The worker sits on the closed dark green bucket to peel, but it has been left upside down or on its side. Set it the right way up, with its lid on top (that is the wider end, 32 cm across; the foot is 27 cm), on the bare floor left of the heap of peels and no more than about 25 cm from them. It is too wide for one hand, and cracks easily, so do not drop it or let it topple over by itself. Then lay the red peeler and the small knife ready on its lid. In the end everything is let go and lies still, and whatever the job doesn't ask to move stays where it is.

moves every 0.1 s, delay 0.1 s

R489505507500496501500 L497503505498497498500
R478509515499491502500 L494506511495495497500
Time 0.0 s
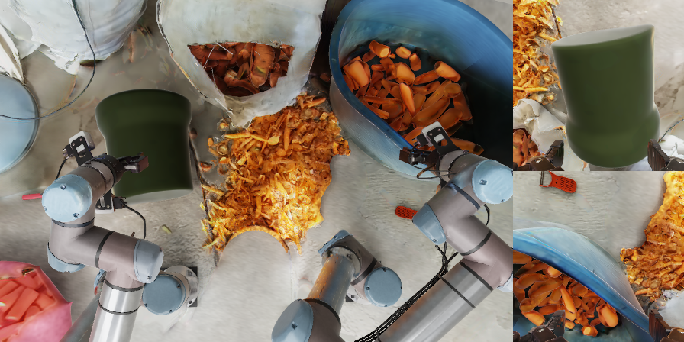C578 R608734319499589546400500499087 L411730313500587550400501497087

R458518519498486504500 L487511517493491495500
R442526520497481505500 L482515521491488493500
R423534516495477506493 L473521523489485491492
R410539512494474507493 L466525524488482490492
R400543507493472507480 L459528524487481489479
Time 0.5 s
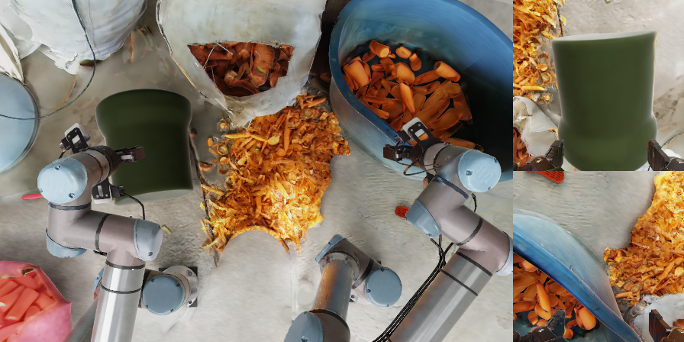C578 R595740324489590543401496484087 L407734317500590543401506487087

R394544504493471507480 L454531524487480488479
R391545501494471507466 L450533524487480487466
R390545500494470507469 L447534523487479486470
R390545499494471506460 L445535525488480485460
R390545498494471506464 L443535526488480485465
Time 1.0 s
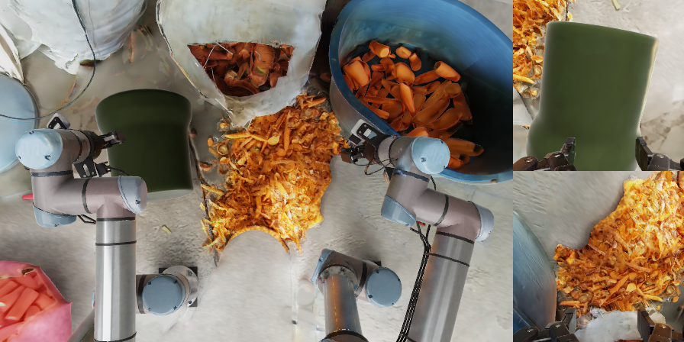C578 R564753326471591531411487456063 L394743325504595531407515466062

R390546497494471506460 L442536528489480484460
R390547495494472507466 L441537530490481484466
R390548494495472507463 L440539533490481483462
R391548492495473507472 L439541536491481482472
R391548490495473506477 L440544538491482481477
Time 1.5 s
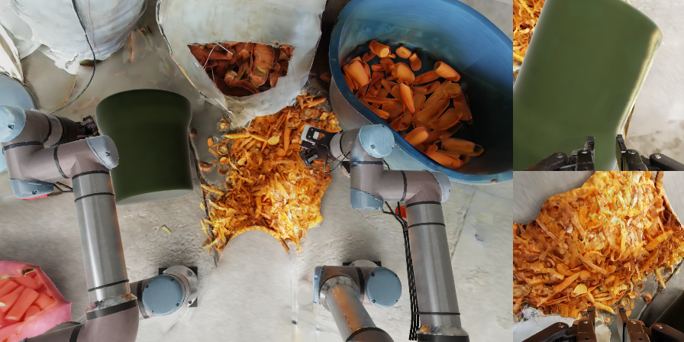C578 R531766325458590515429478433022 L377754333515596522420525446021

R391548489495473506485 L440547540492482481485
R391547488496474506492 L442552540492482481492
R391546486497474506500 L443556539493483481500
R391546484498474506500 L447560537493483481500
R392546483498475506500 L451564535493484482500
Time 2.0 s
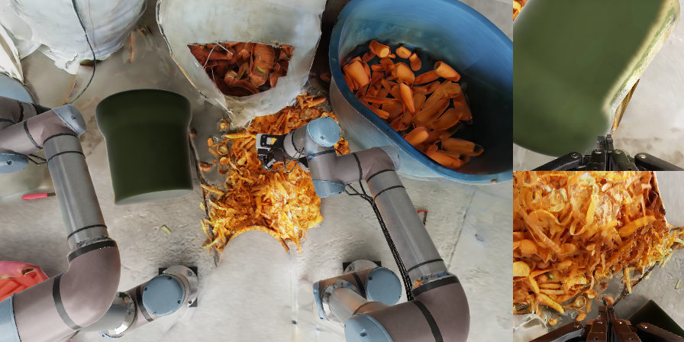C578 R499780322451587498452471417003 L359768345530594518437534430002

R399544482499477506500 L459563530494486483498
R407542482499479505497 L466561526495487485498
R421538484500484505497 L477554520496490488498
R434535485500487504497 L486548516497492491498
R454525490500491503497 L492534511498495494498
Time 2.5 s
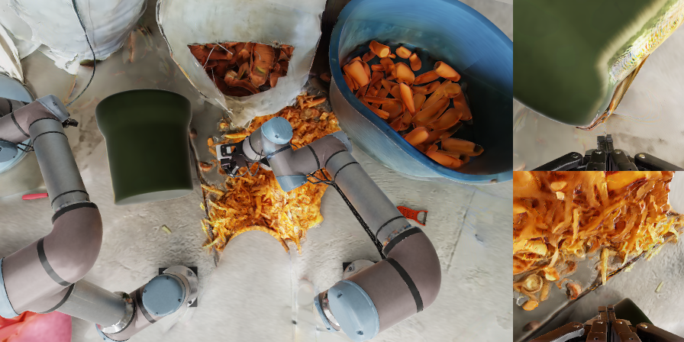C578 R470793317448584486473468409002 L348786354543589517454538420002

R471517493500495502500 L496522507498497497498
R484509496500497501500 L498513504
R492505498 L499506502
R496502499 L499503501
R498501500 L499502501
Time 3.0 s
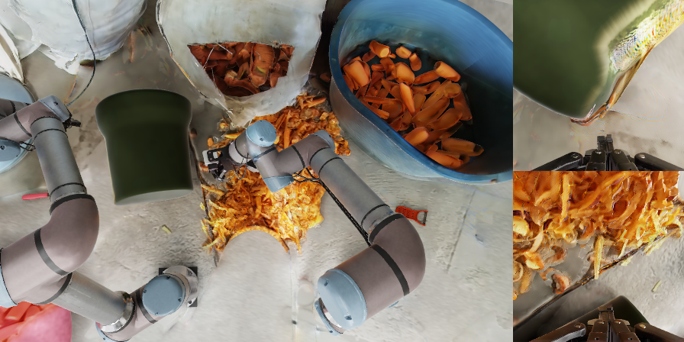C578 R461798315447583483480468408000 L347792356546587517458538418002

hold
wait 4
R494506499 L507506500
R488512498 L514513500
R479521497 L523522501
R472528495 L530528503
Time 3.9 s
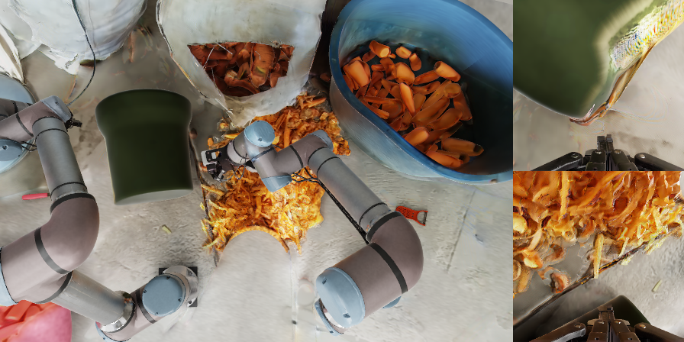C578 R459799315447583482480468408000 L347795356546587517458538418002

R471526495 L531524504
R471522495 L530519504
R476514492501499500500 L524512507500500499498
R481508490503498501500 L519506510500500498498
R484504486505498502500 L516503516500500496498
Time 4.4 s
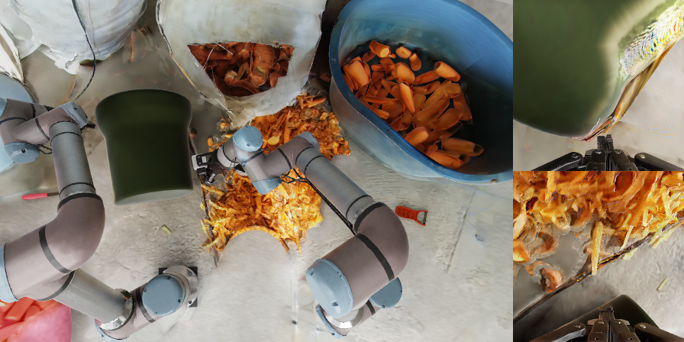C578 R451806313447583482480468407000 L356801357546587517458538417002

R485502483506497504500 L515501520500501495498
R485502478508497504500 L515502525499501493498
R484501476509496505500 L516501527498502493498
R482499471510496505500 L517501528497502492498
R481497468510496505500 L518501528497502492498
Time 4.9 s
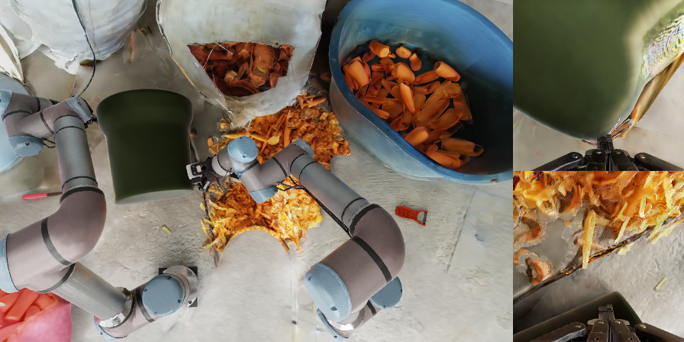C578 R446807308445582486484473405000 L360802364550585516459540418002

R482496466510497504500 L517501524497502493498
R483496466509497504500 L516501521497502494498
R489495474506498503500 L511499515498501495498
R495494482504499502500 L506497510498501497498
R507487488 L494489507
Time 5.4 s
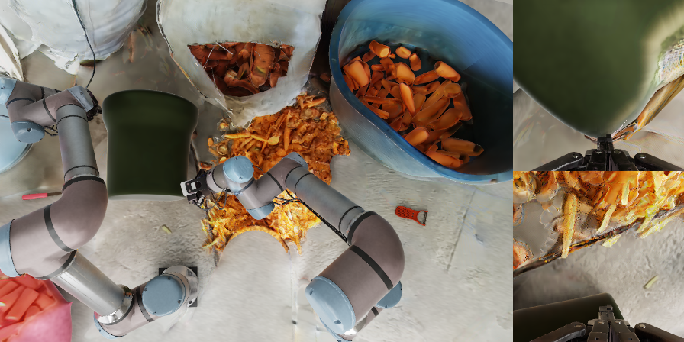C578 R441806299441581492488482402000 L364802371556582513461540417002

R517479492 L484481506
R525473493 L476474505
R530470494 L470470504
R524476495 L476476503
R517483497 L483483501
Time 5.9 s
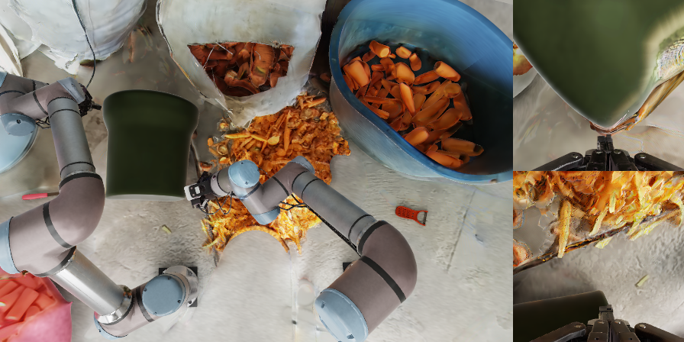C578 R446799296441580493489483402000 L359795373557581512461540417002

R510490498 L491491500
R506495499 L495496500
R503498499 L498498499
R502499499
hold
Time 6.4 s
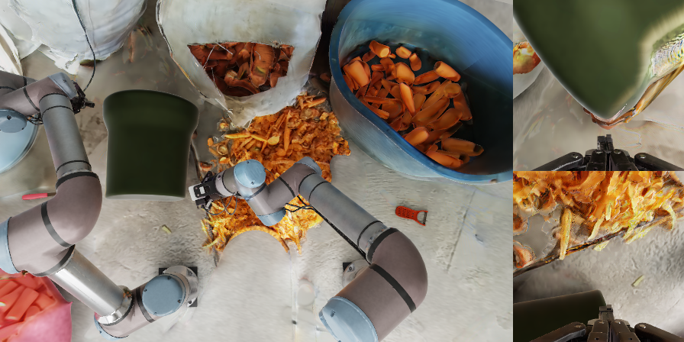C578 R449797296441580493489483402000 L357793373557581512461540417002

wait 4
R509497499495502500500 L492496496501501499498
R517494497491504499500 L484492492502503498498
R523491496483508499500 L479489487503505495498
R526489496476511499500 L477488483505507494498
R526489497469514500500 L479491480505509492498
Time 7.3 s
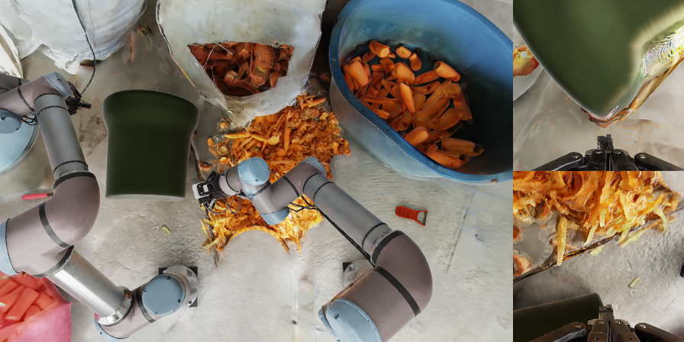C578 R453795295441580488485474405000 L353791371559580512459542419002

R524488498464517500500 L482494478506510491498
R521488501460518500500 L486500479506511490498
R518486504458519501500 L489504479507512489498
R515486508457520501500 L493508481507512488498
R512486510457520502500 L495511482507512488498
